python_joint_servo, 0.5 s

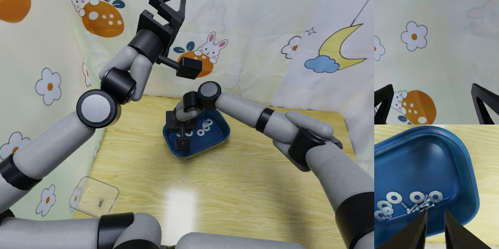R joints -56 0 -64 -72 -47 -38 -73, 436 139 107, 10 7 -99, -14 99 6, 19. L joints 45 103 103 -141 9 17 -20, 454 143 547, 92 -39 8, 23 34 -91, 89. Camera 9 79 830, 53 4 -84, 8 -100 0
right.servo_j([-0.978, 0.008, -1.122, -1.254, -0.828, -0.657, -1.279])
right.gripper.move(0.019)
left.servo_j([0.784, 1.791, 1.804, -2.453, 0.155, 0.297, -0.352])
left.gripper.move(0.089)

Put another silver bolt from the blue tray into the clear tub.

right.servo_j([-1.013, -0.052, -0.999, -0.988, -0.993, -0.924, -1.170])
